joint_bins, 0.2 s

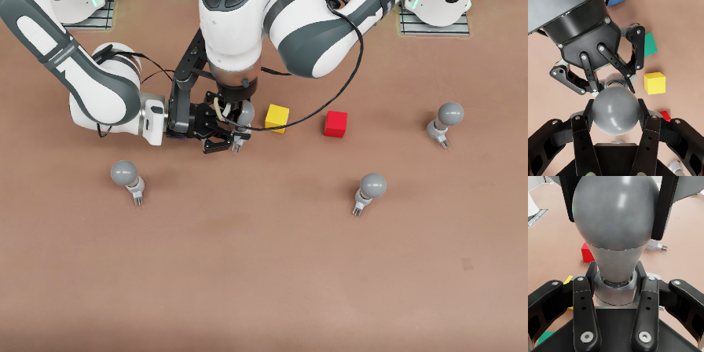R joints -3 31 40 -120 99 137 -151, 455 -15 170, -2 96 -30, 100 2 0, 45. L joints -26 35 -32 -80 19 110 52, 456 -24 238, 0 -1 -100, -92 40 -1, 58. Camera 859 22 1042, -31 0 -95, 0 100 1

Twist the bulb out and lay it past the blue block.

128 128 128 128 128 128 128 15 124 126 133 130 124 126 61 53
